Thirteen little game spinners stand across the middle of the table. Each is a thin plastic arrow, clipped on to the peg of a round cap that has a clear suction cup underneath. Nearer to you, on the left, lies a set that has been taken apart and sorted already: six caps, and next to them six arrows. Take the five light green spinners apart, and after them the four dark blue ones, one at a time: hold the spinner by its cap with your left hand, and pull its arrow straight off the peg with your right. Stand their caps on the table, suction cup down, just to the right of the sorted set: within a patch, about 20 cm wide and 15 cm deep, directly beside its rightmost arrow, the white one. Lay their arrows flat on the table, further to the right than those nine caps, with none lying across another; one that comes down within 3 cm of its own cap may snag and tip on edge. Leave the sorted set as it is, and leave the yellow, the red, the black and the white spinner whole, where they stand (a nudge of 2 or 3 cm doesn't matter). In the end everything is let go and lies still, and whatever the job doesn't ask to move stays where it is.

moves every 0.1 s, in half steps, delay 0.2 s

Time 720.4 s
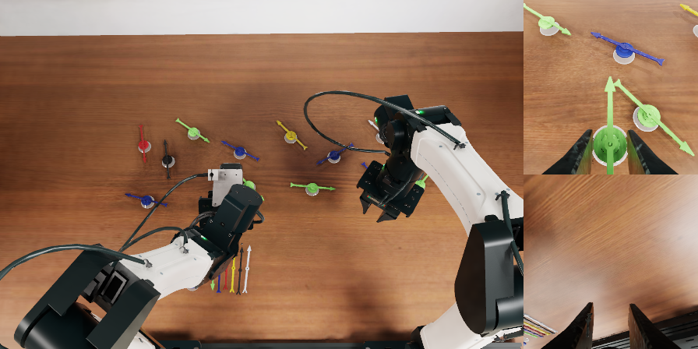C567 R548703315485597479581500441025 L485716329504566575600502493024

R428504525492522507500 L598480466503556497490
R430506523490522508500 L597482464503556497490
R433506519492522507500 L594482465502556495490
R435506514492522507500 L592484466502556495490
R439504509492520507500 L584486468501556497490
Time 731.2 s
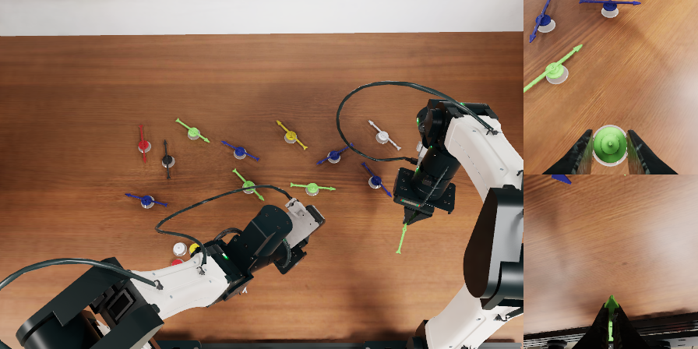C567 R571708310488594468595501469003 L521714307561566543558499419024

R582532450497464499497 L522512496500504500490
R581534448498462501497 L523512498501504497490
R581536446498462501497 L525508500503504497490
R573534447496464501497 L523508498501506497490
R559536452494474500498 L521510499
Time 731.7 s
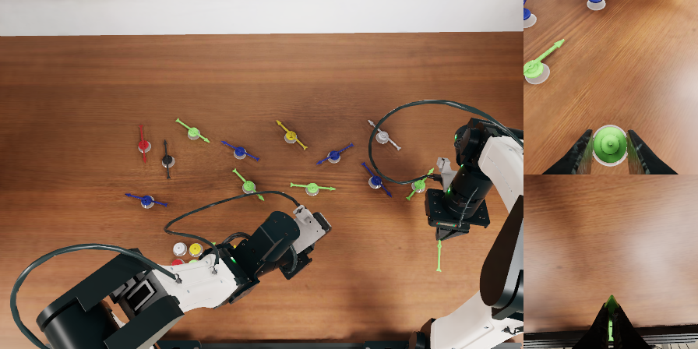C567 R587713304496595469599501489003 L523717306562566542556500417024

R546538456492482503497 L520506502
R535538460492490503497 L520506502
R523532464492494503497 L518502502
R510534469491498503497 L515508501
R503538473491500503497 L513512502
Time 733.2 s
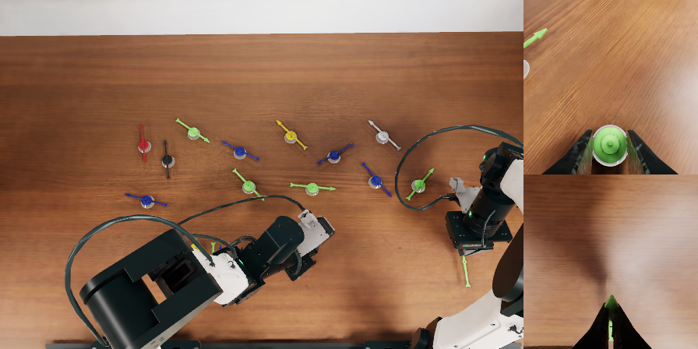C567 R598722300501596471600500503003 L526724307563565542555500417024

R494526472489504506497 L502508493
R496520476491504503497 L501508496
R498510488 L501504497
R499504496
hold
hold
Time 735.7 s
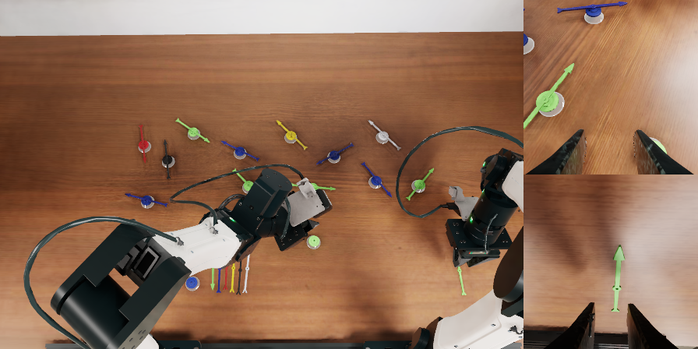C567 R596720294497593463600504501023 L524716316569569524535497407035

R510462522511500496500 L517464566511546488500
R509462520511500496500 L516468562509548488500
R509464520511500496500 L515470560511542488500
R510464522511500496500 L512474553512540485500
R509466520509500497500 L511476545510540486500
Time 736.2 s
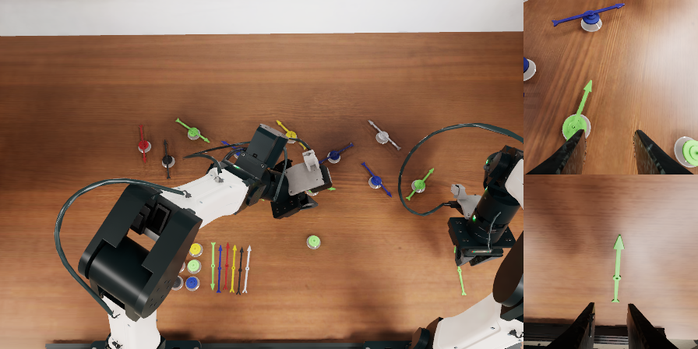C567 R596717294497593463600503501023 L524716329572570505513494401035

R509466520509500497500 L510480545511538488500
R509468520509500497500 L506480536511530488500
R509472518511500496500 L506484523512520487500
R509474518511500496500 L505490513509512488500
R509474518511500496500 L501498508505508490500
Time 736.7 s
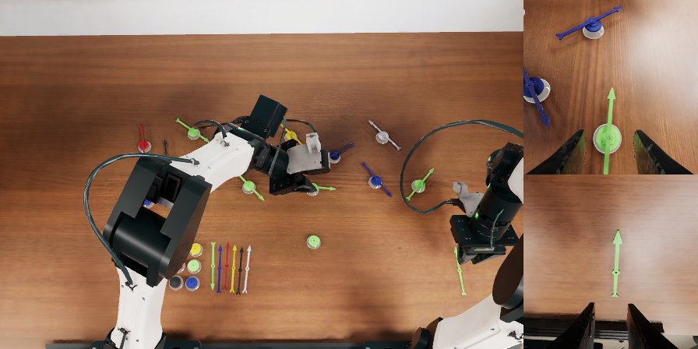C567 R596715294497593463600504501023 L525716334573568493494495400035

R506476517509500497500 L499502509503504490500
R506476517509500497500 L498504507501504491500
R505480515508500497500 L494508502500502494500
R503490509 L494510500498502494500
R501496504 L493508498496502495500
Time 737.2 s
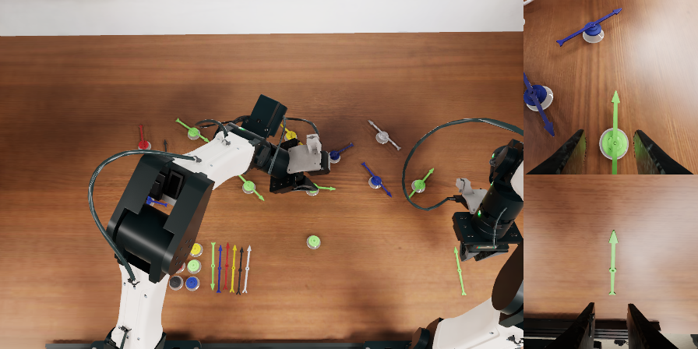C567 R597713296499594467600502501023 L526717335574567493492499400035

L493504498496502495500
L493502498498502494500
L494500500498502494500
L493498498
L494498500
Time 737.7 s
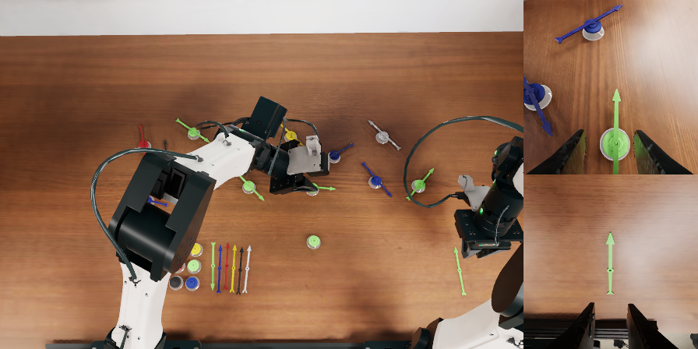C567 R597712297499594467600502501023 L526718335574567493492499400035

hold
hold
hold
hold
hold
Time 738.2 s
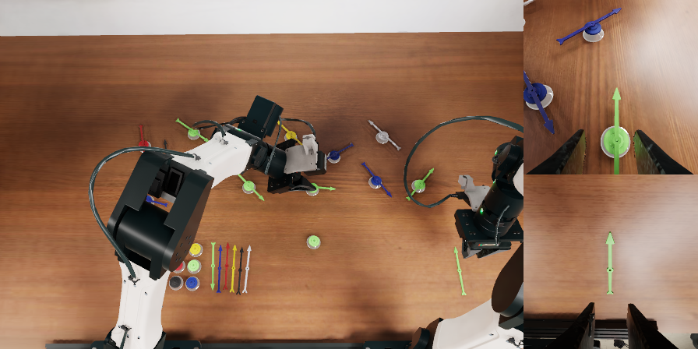C567 R597712297499594467600502501023 L526718335576565492491498400035

hold
L501514497499500503505
L502522495499500503505
L502526495
L506520498
L506514500502502499500
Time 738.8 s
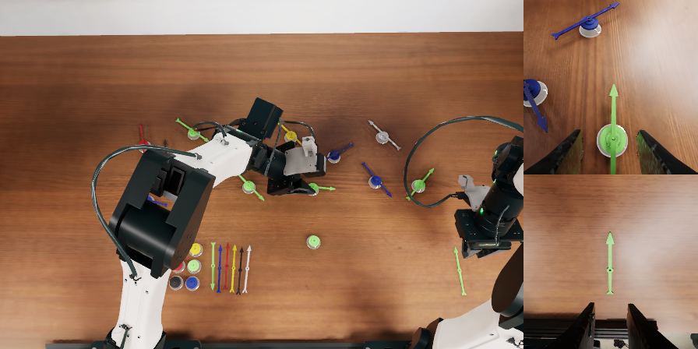C567 R597712297499594467600502501023 L525721334575565491491496400039

L508514499
L510514499
L510510499
L508506499
L508506499
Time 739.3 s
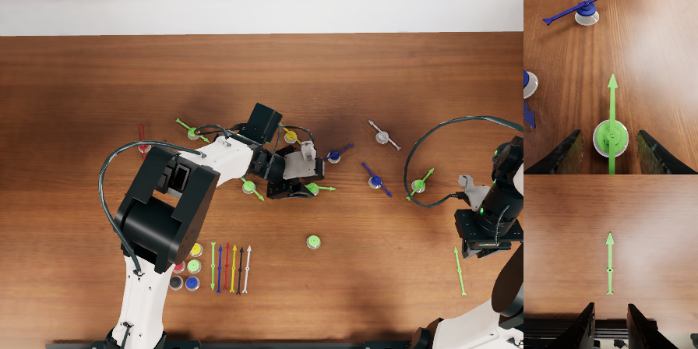C567 R597712297499594467600502501023 L525724334575565490491496401039

L508504499
L508502499
L506500500
L507498502
L506498500
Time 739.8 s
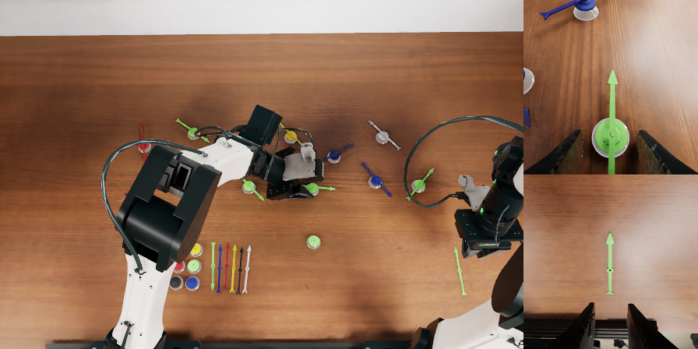C567 R597712297499594467600502501023 L525725334575565490491496401039

L508498499
L506498500
L506498498
L504498499
L504498499
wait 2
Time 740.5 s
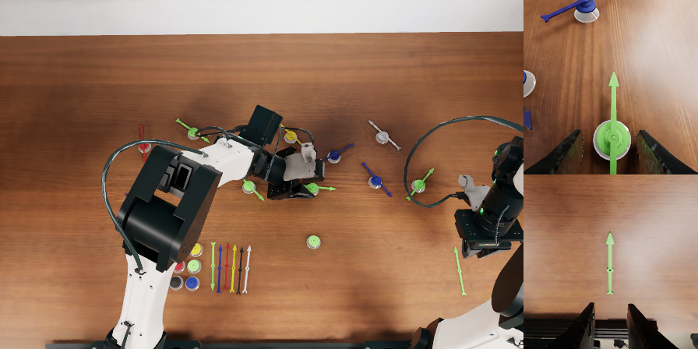C567 R597712297499594467600502501023 L526725334575565491490497401039

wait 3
L500498500502500499460
L499498498503500501460
L499500496501500502476
L499498498501500502476
L500496500501500502476
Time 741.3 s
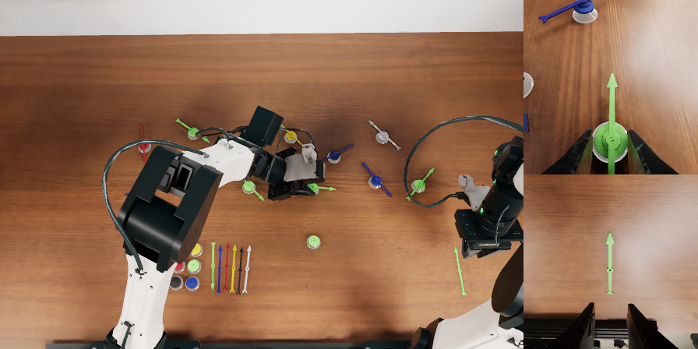C567 R597712297499594467600502501023 L526726334575565491490497401024

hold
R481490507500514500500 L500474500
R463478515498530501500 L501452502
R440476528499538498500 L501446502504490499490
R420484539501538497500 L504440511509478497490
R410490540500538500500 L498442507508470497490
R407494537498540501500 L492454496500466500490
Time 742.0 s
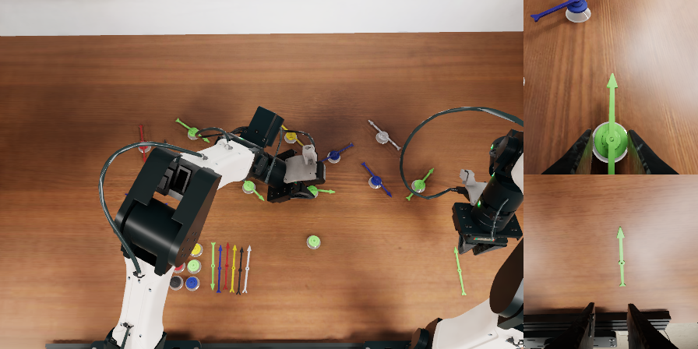C567 R591708299496594466599501489023 L526722333575565493493497400024

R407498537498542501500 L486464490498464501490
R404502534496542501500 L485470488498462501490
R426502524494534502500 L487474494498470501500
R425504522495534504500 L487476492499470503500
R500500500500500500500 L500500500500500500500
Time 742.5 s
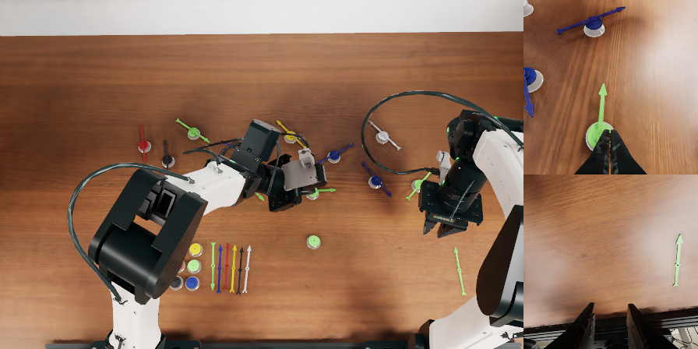C567 R575706307490595469595500470023 L524718329576565507512498401000

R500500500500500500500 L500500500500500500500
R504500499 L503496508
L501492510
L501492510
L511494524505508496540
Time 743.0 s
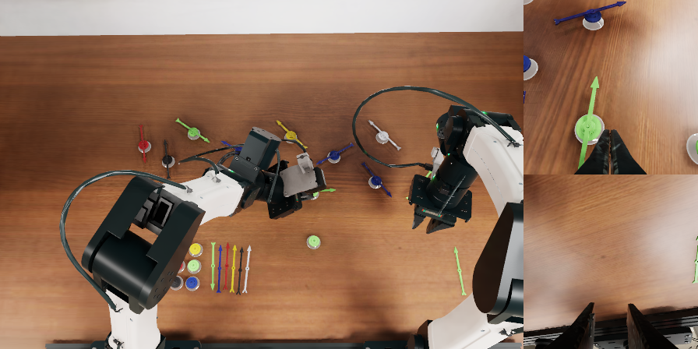C567 R573706308488594469594501466023 L524718327574566509515496401000

L518496534507516495540
L522496543507520495521
L520492538509520495500
L512496530511514494500
L506500523508508493500
L500506519507504495500
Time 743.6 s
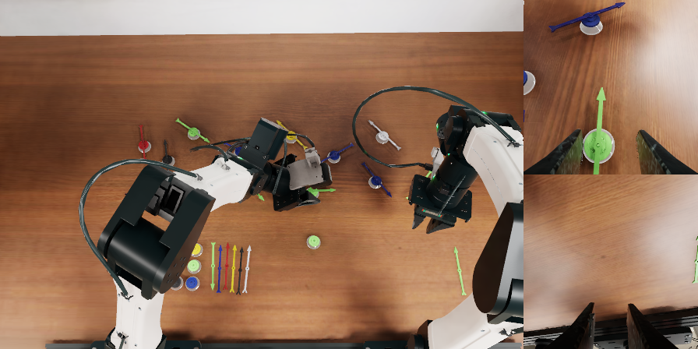C567 R573706308488594469594501466023 L527720330575566502506497400039

L501508521507502495500
L501508521505502496500
L498512518
L498508518
L498498520504502494500
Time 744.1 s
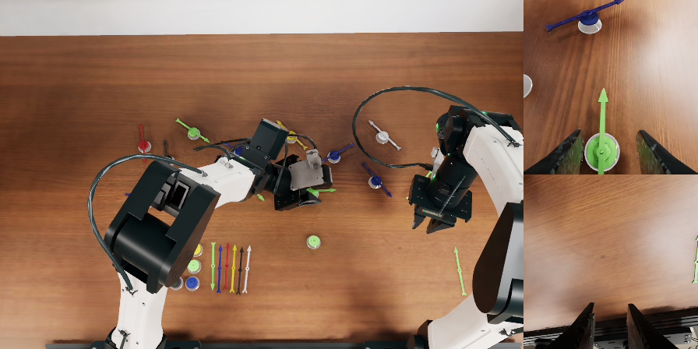C567 R573706308488594469594501467023 L527723330575566501504497400039

L498494520506502494500
L498492520506502494500
L498494518505500496500
L497496516
L499496515
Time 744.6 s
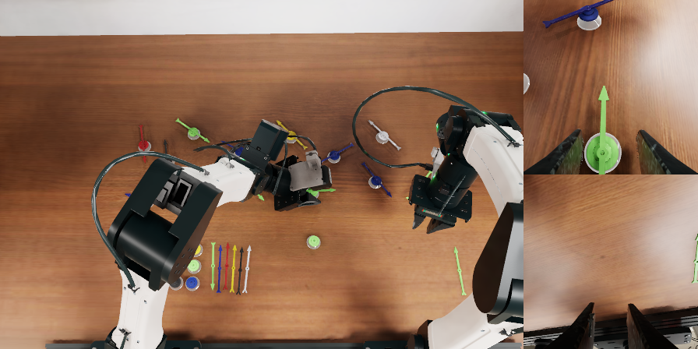C567 R573706308488594469594501467023 L528724331575566502504498400039

L501494510
L503492508
L504494505
L501496504
hold
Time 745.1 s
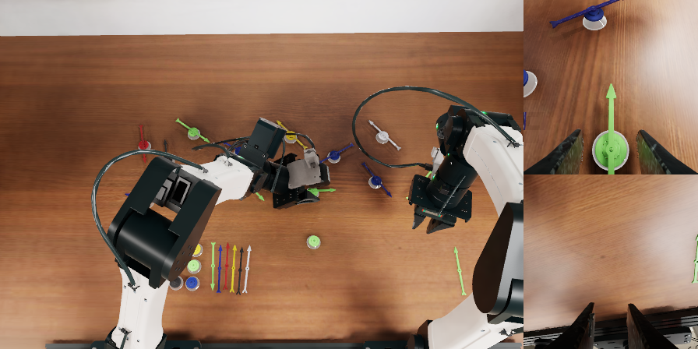C567 R573706308488594469594501467023 L527723332576565502504499400039

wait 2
L496504499498500501500
L492508496496500501500
L492508496
L494508494
L495508493
L495508493
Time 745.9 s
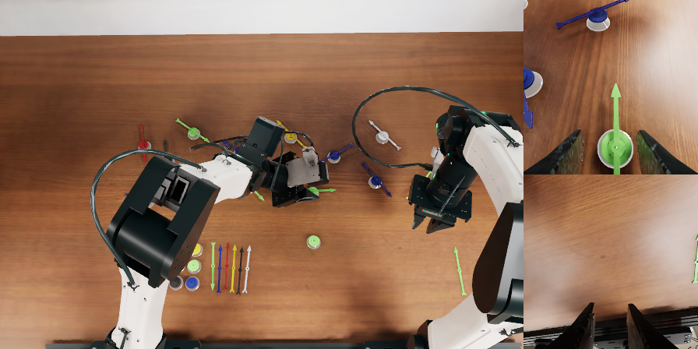C567 R573706308488594469594501467023 L527723333576564503504500400039

L495508493
L497508492
L497508492
L498506494
L499504496
L499504496
hold
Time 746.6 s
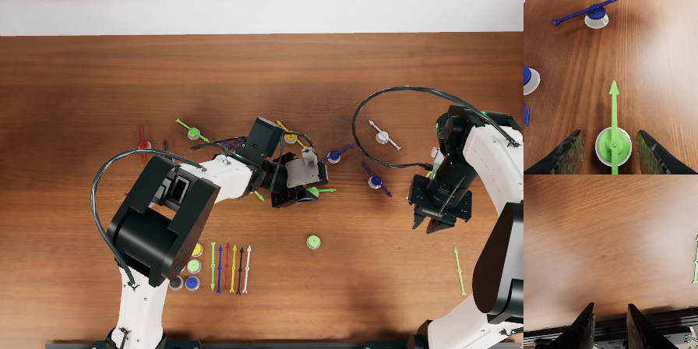C567 R573706308488594469594501467023 L526724333576565502504498400039

hold
L499502496498500501461
L500502494498500501460
L500502494500500500478
L500502494500500500478
L500502494498500501478
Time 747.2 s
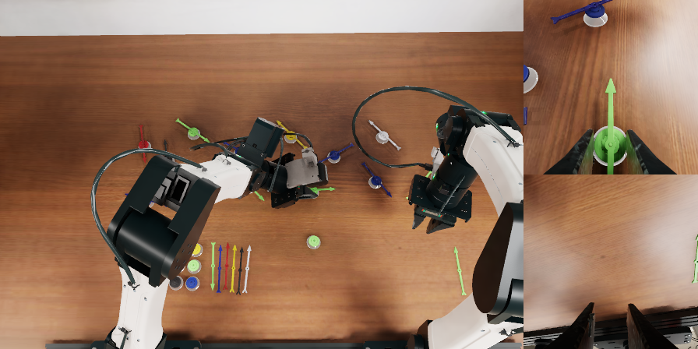C567 R573706308488594469594501467023 L526724332576565502504498400022

L500502494
R483490506498510501500 L500480494
R466478512496520501500 L500458494
R442478529497526503500 L500446494502490499490
R426486543499528504500 L499436498508478497490
R419496541498528505500 L497436499508470497490
R415506536494530506500 L489448487503464501490
R413508535492532507500 L485462476501462502490
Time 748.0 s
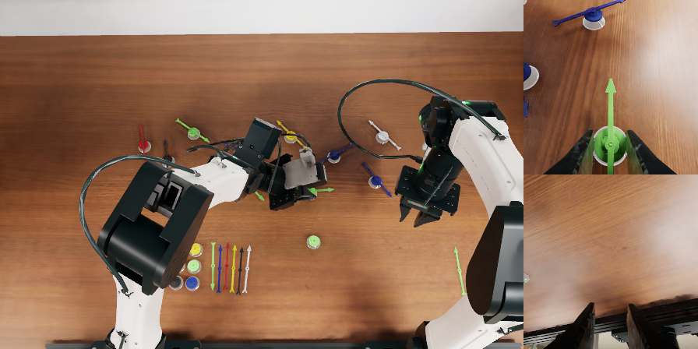C567 R563702311486594470591500458023 L525719331576565506510497401022

R410510538492532507500 L481468471501460502490
R434508530493526505500 L486474484501468502490
R434510530496526506500 L485476486501468502490
R427512534496526506500 L482478485503464501490
R411516537496526506500 L479476476503462501490
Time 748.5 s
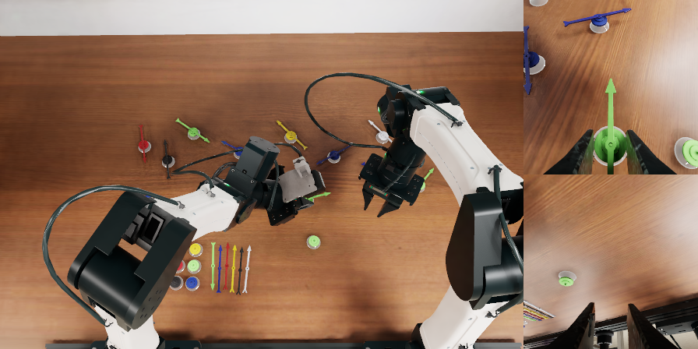C567 R549702316481593468584499446023 L522716325573566519527497404022

R430516531496522506500 L485476486503468501490
R432514528494526506500 L484478491502464499490
R428514530494528506500 L481482490504460499490
R421516530496526508500 L479482484504460499490
R426516520494528508500 L479480488504454501490
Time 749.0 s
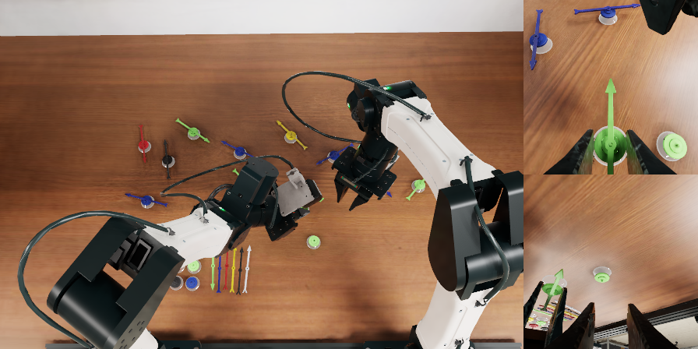C567 R535703320477592470577499436023 L519715319568567530543497410022

R439514513494530506500 L480480497504452501490
R448512510492528507500 L481480500504454499490
R458512502493520505500 L482472510506464498490
R466514495493512505500 L486466514506474498490
R472516493495508504500 L489464512508482497490
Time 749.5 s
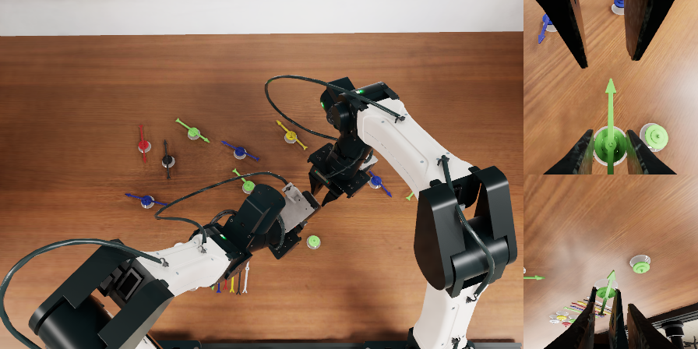C567 R525704322471592473567500426023 L518715315560568542560498420022

R478516491495506504500 L495464510508488497490
R482516485494504502500 L499464509507490495490
R482514485494502502500 L499462509507492495490
R482512485 L501458510507492495490
R484510491 L504460511507492495490
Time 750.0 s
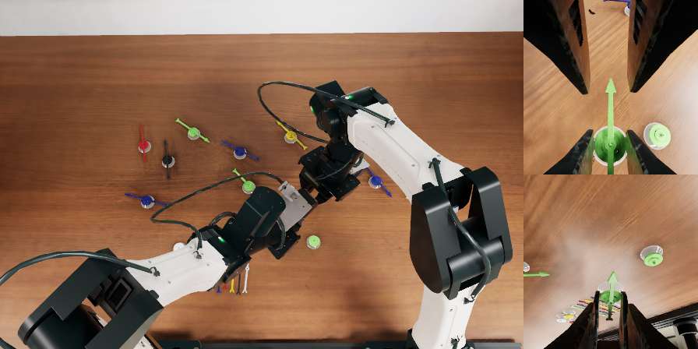C567 R521706320470591473566499425023 L516713315557569545563498422022

R491508493 L505460515509492495490
R492506496 L508460516511492494490
R495506498 L509460518511494494490
R495506498 L509460518511494494490
R493506498 L509460518511494494490
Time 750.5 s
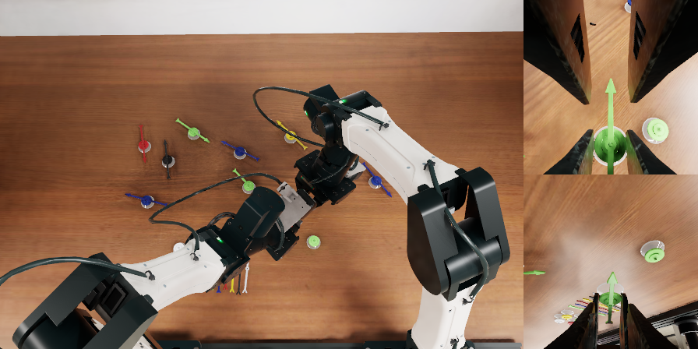C567 R520706319471591472566498425023 L515713314557570544563498423022

R495504498 L507466514509494495490
R497502499 L503482509505496496490
L501496504
hold
hold
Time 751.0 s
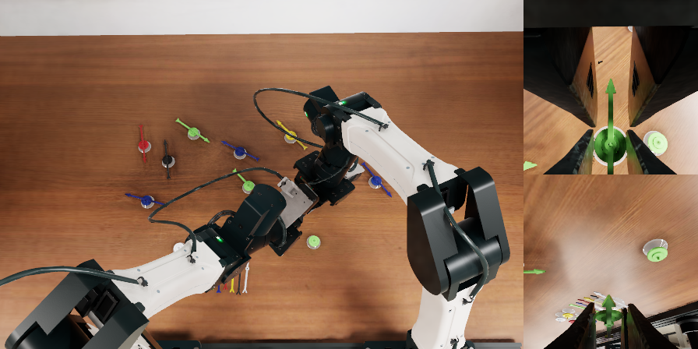C567 R519707319469591472565499424023 L516708316557566549565499424022

hold
hold
R499502503500500500477
R497502503500500500477
R499502503500500500494
hold
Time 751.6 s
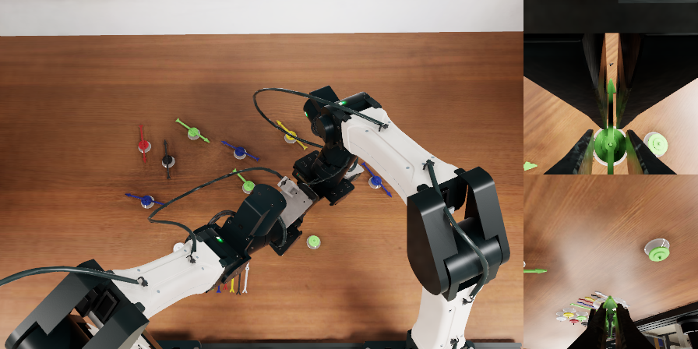C567 R519707319468591472565500424003 L517708316557566549565499424022

R499494503
R498488501
R499490504
R498484505
R498478505
R498476505
R497474503 L497504499
R495470504 L497504499
R495472504 L497504499
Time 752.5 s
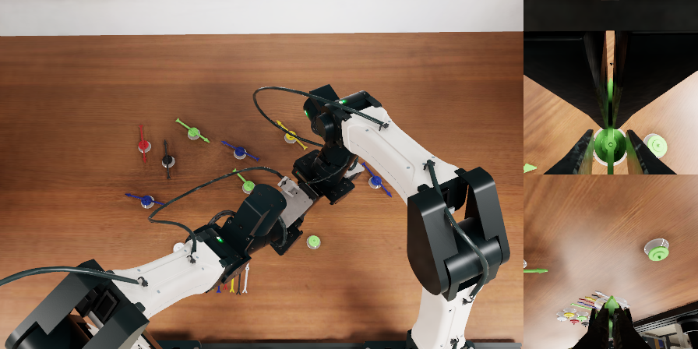C567 R519706319469591472565499424003 L517707316558565549565499424022

R495474504 L496504499
R496480506 L496504499
R496480508 L496504499
R496480508 L497504499
R497482510 L497504499
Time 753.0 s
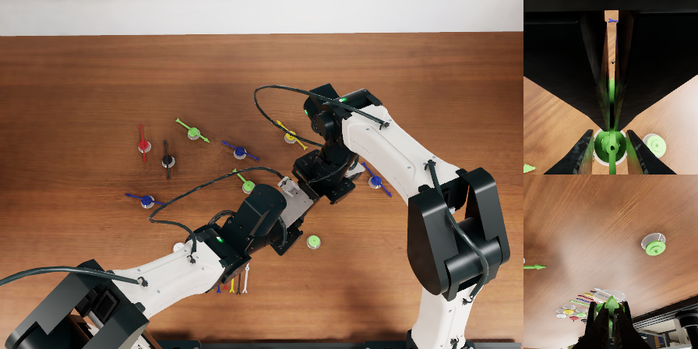C567 R519705318469590471565498424003 L517707316558565549565499424022

R497484510 L497504499
R496486508 L497504499
R499492503 L497504499
R499496503 L497504499
hold
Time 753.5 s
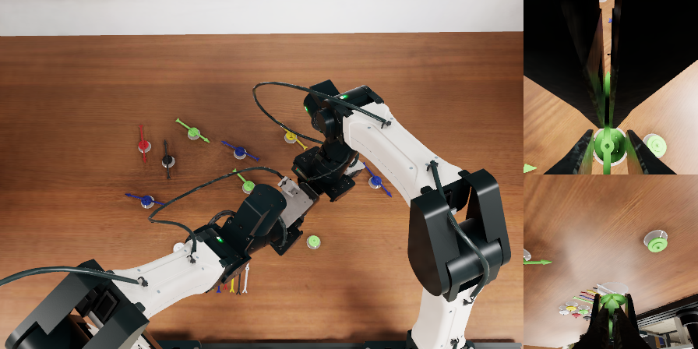C567 R518703319468591472565499424003 L517707316558565549565499424022

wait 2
R504500501 L497502497
R509500501 L496502495
R521500512 L493502492
R531498523 L490500491
R545498537 L481500481
R560504549 L475496477
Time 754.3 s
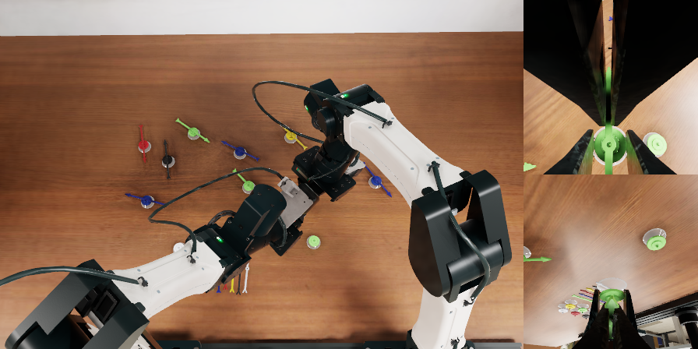C567 R519701319468590472566500425003 L516708316557566548565499424022

R576520530499488496498 L481492477
R589536507498474494498 L495490480503504497490
R588540492498468494498 L500494483
R592544478498464494498 L503496480502506499490
R597546462495462493498 L510496475503506497490
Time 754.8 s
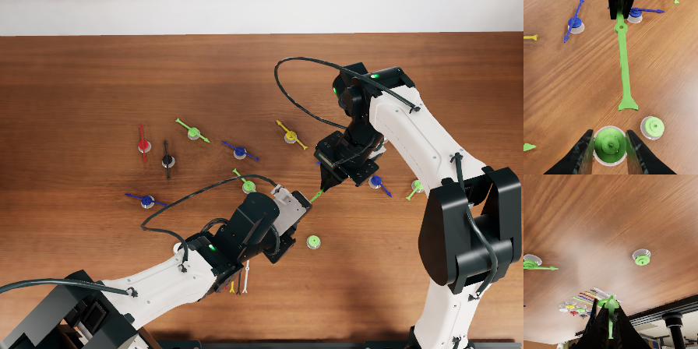C567 R531699325469591474571504429003 L513709313557567548565499424022

R600542454495462493498 L514496474503508497490
R578528464498470494498 L510494480503506497490
R576522463501470496498 L514492480503504497490
R580524457499468496498 L519494476505504496490
R593528452499464496498 L522498471502504495490
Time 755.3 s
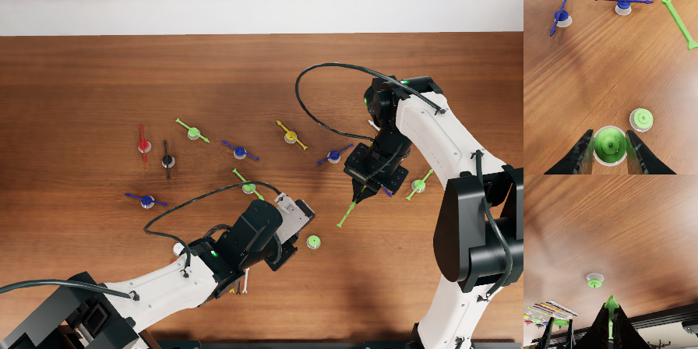C567 R545704320476592468583502445003 L515710309558568545562499422022

R576526463499472496498 L514500478
R575526461501470496498 L515504476501502497490
R578528458501468497498 L520508472
R592530453501464496498 L522512467499504498490
R573526461501470496498 L513514476
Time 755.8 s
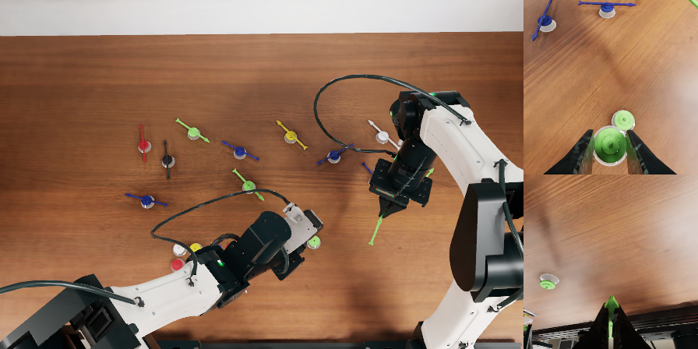C567 R558706313483592465592502460003 L520710304561566545559500419022

R571528460499468496498 L512516479500502500490
R577532454499466498498 L515516476
R590534447499464498498 L517520471500504500490
R570526456497472497498 L509516478
R567528455497468497498 L508516480
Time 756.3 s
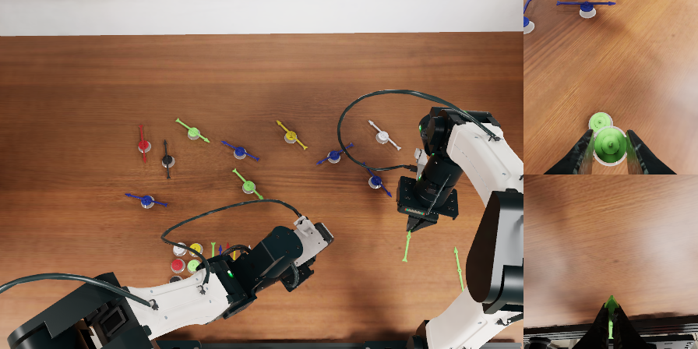C567 R572710307489593466597503477003 L524713299562566543556500417022

R572534451499466498498 L510516480497502499490
R582536444497464499498 L513520476
R561528451495470498498 L507516483498502501490
R549532457493478498498 L505516485
R541536460494488500498 L505516490
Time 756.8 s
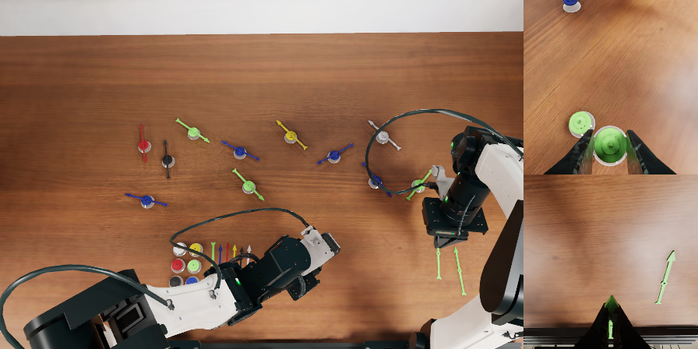C567 R585714301496594467600502495003 L526715296563566541555500416022

R541538460492494501498 L504518488
R533534461492496501498 L500518489
R520536467490496501498 L499520490
R510538469490498501498 L497524492
R505538471488498502498 L495526493
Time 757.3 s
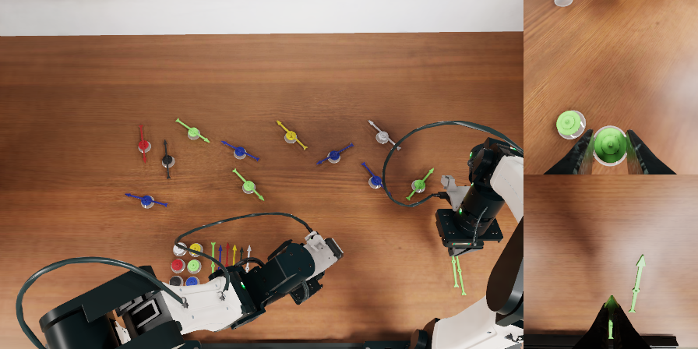C567 R591718298498595469600502500003 L528718295563566541555500416022

R503540467486500503498 L495524493
R504540469488502502498 L495522493
R502540470488502502498 L497520492
R501538468488502502498 L495520493
R501534468486502503498 L497514492
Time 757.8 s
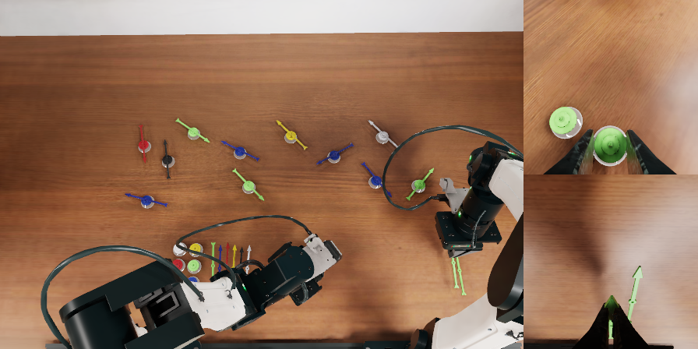C567 R592721299499595470600501502003 L528722295563566541555500416022

R501528468486502503498 L497508492
R502524470488502502498 L497504492
R503524471487502500498 L497504492
R502524470488502502498 L498504494
R502522470488502502498 L498504494
